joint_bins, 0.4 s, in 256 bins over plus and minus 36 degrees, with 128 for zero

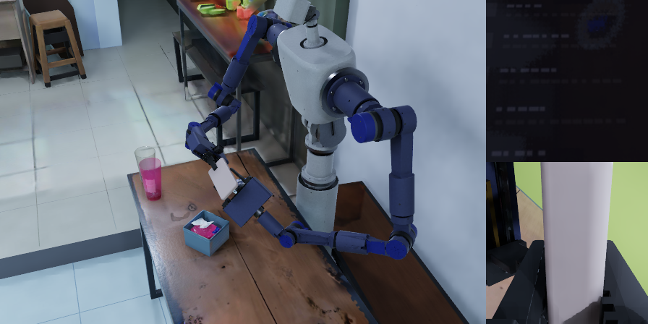R joints -59 76 46 -93 106 46 -125, 391 72 282, 1 100 -1, 71 0 71, 11. L joints 77 71 -41 -89 -4 -45 114, 381 136 274, 50 -70 50, 70 0 -71, 75. Camera 804 1474 1305, -28 -78 -56, -94 34 0

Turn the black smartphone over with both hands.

126 130 132 129 126 133 98 0 115 133 131 152 135 96 140 106
